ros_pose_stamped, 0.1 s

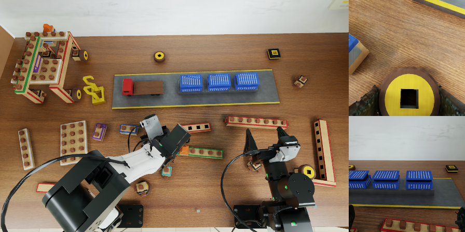R 241 -227 178, 99 9 -9, 8 -100 -5, 94. L 287 127 20, 61 31 -73, 44 -90 -1, 51. Camera 60 36 785, 36 1 -93, 0 -100 -1
right_pose: {position: {x: 0.2414, y: -0.2273, z: 0.1775}, orientation: {x: -0.737, y: -0.015, z: -0.674, w: 0.046}}
right_gripper: {position: 0.0940}
left_pose: {position: {x: 0.2872, y: 0.1268, z: 0.0202}, orientation: {x: -0.906, y: -0.208, z: -0.358, w: 0.087}}
left_gripper: {position: 0.0507}

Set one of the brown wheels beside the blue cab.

right_pose: {position: {x: 0.2414, y: -0.2273, z: 0.1778}, orientation: {x: -0.737, y: -0.015, z: -0.674, w: 0.046}}
left_pose: {position: {x: 0.2845, y: 0.1297, z: 0.0192}, orientation: {x: -0.907, y: -0.205, z: -0.356, w: 0.094}}
left_gripper: {position: 0.0094}
